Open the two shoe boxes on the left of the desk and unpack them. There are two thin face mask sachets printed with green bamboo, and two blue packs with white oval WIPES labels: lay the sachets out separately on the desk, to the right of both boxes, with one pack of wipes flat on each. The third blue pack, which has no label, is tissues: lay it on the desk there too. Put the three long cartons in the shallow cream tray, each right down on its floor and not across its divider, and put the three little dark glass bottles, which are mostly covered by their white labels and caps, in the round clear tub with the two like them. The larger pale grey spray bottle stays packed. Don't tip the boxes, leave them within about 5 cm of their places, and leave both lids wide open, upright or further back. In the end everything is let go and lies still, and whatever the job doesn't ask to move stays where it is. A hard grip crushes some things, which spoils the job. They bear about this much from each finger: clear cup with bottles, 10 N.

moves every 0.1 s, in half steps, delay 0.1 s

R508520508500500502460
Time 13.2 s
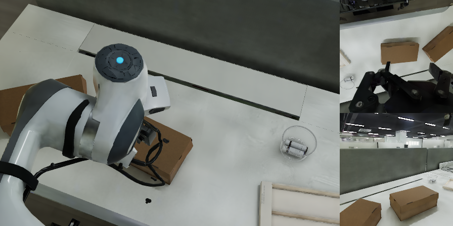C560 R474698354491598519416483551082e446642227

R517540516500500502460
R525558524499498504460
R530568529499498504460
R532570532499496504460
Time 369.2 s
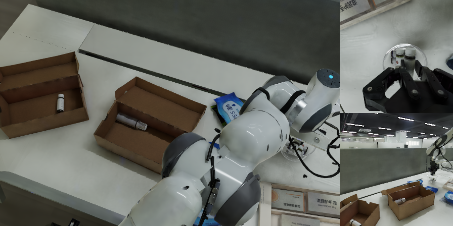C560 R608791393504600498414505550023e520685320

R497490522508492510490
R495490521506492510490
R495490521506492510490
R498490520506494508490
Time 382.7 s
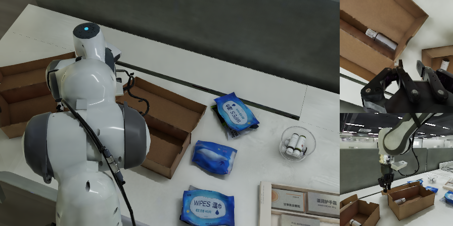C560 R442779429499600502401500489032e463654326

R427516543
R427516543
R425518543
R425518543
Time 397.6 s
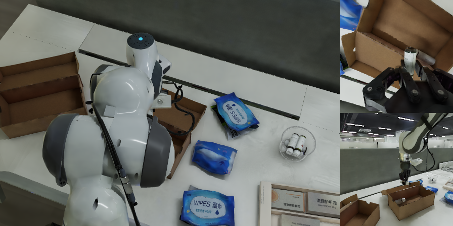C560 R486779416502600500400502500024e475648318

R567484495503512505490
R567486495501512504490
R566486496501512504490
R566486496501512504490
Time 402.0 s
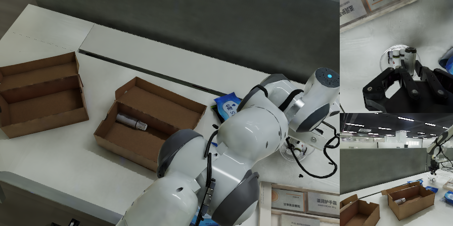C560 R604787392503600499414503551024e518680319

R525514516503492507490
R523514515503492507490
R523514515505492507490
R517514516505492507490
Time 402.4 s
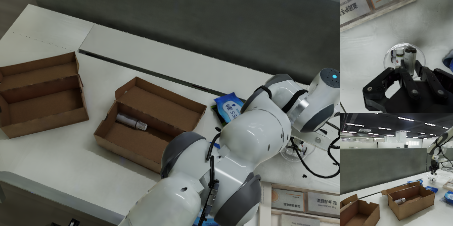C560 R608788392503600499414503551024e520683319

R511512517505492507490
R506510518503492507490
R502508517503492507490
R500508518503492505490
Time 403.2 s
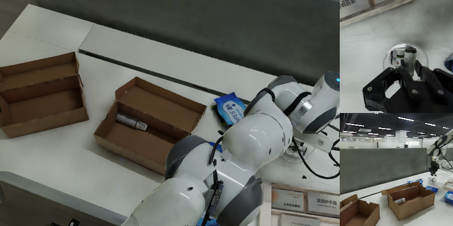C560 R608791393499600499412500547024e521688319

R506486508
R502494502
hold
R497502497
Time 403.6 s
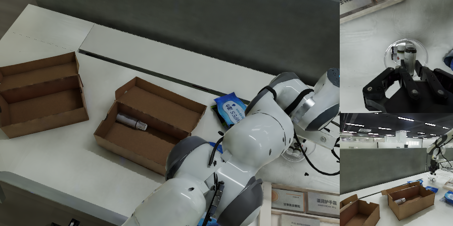C560 R609789394500600501412500547024e522689319

R497502497
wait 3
R498506498
R501512496
R501518496
R503520497
R505522497
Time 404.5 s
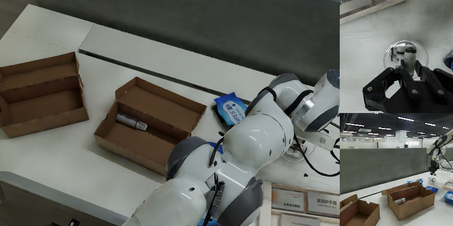C560 R609791394499600500412499547024e522690319

R509520498
R510518500
R512518503
R511520507
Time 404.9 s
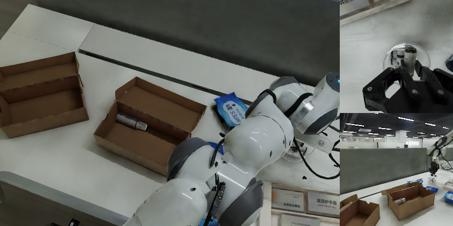C560 R608794392498600499412499547024e522691320

R511520507
R512522509503500495490
R512522509503500495490
R512522509
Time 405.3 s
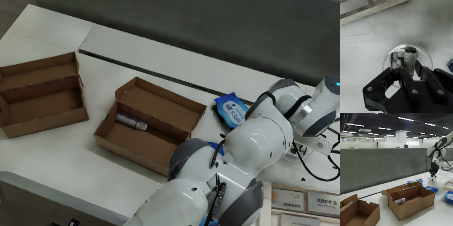C560 R608797392498600499412499548024e523692320

R512520509
R512514509
R512508509
R512504509
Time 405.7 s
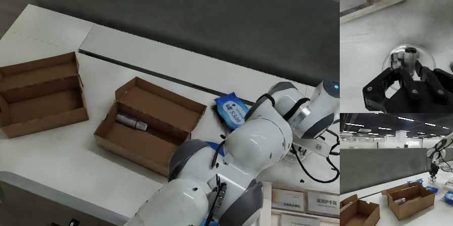C560 R608800392498600499412499548024e523693320

R512502509
R510500508
R507500506
R503500503
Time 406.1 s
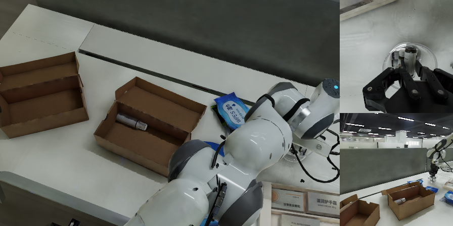C560 R610800393500600500412500548024e523694320

hold
hold
hold
R500500500500500500514
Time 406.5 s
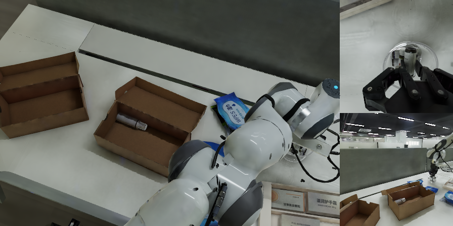C560 R610800393500600501412500548024e523694320

R500500500500500500510
R500500500500500500510
hold
hold
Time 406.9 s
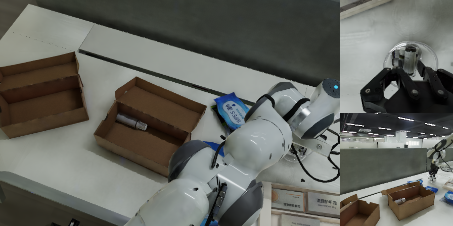C560 R610800393500600501412500548034e523694320

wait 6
R498478498
R498454498
R498434498
R495416493
R489410485
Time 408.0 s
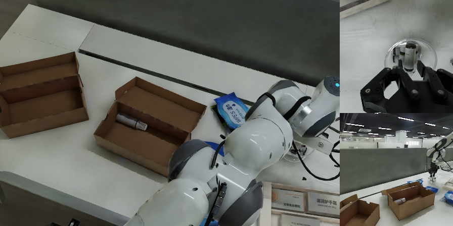C560 R612794395502600502412501547034e523692320

R484408478497500505500
R478412470495500505500
R475416464495500505500
R470418458494500507500
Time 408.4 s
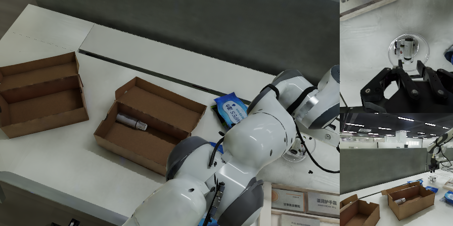C560 R613782395503600503412501548034e522686318

R469418454494500507500
R470440458494500507500
R471462463495500505500
R472482469495498505500
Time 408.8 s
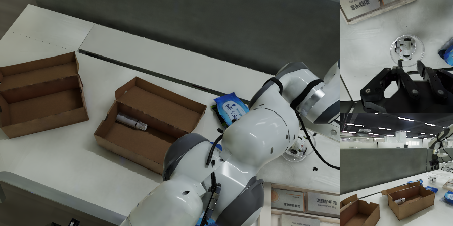C560 R612773393502600503412500548034e520680317

R474492472495498505500
R477494476495498505500
R479492477
R482490480
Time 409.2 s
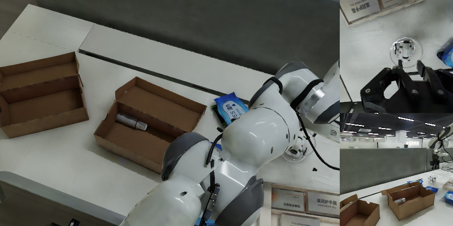C560 R611773392501600502412500547034e520678316

R484494482
R489498485
R494504490
R499506496
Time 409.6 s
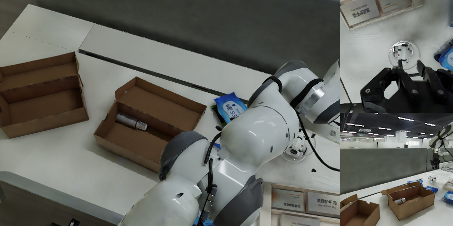C560 R608771389500600501412499547034e519675315

R502506500
R503502503
R505500505
R505500505
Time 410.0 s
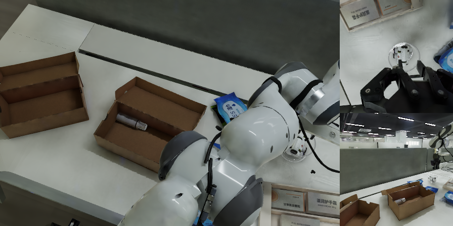C560 R608772389499600501412499547034e518675315

R505500505
R505500505
R505500505
R505500505
R505500505
R505502503
R503502503
R503504503
R503504503
R503504503
R502504502
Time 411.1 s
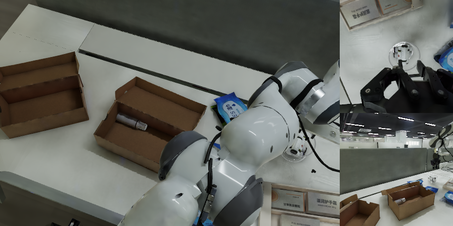C560 R609771389500600501412499547034e519675315

hold
hold
hold
hold
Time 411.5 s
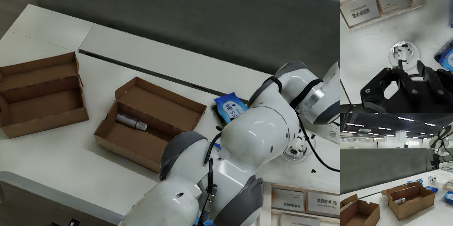C560 R609772390500600501412499547034e519676315

hold
hold
hold
hold
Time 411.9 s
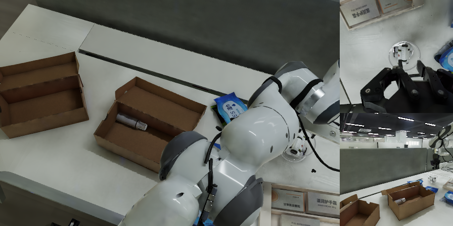C560 R609772390500600501412499547034e519676315

hold
hold
hold
hold
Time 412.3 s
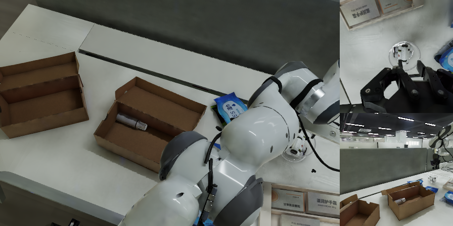C560 R609772390500600501412499547034e519676315

hold
hold
hold
hold
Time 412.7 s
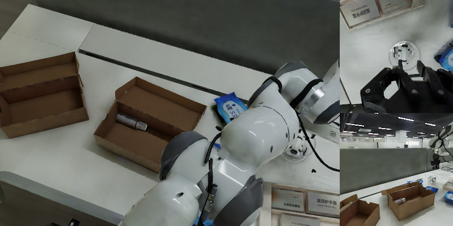C560 R609772390500600501412500547034e519676315

done
